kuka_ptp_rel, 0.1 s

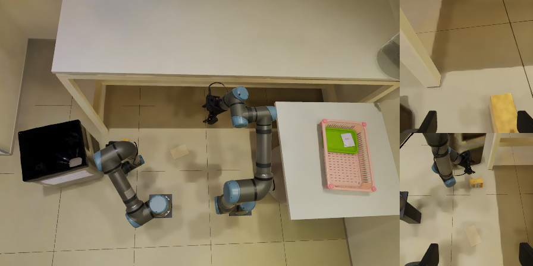R joints 94 -85 55 -61 -60 -86, 463 22 925, 0 52 -86, 100 1 0, 88. L joints 119 -29 120 -222 -103 27, 499 641 214, 68 10 -72, 0 -99 -13, 87. Camera -122 195 2373, 31 -10 -95, -3 -100 9

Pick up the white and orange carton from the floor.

R: GRIP(87.2)
L: PTP_REL {A1 -0.45, A2 2.80, A3 0.24, A4 -3.62, A5 -0.12, A6 -2.39}
L: GRIP(87.6)
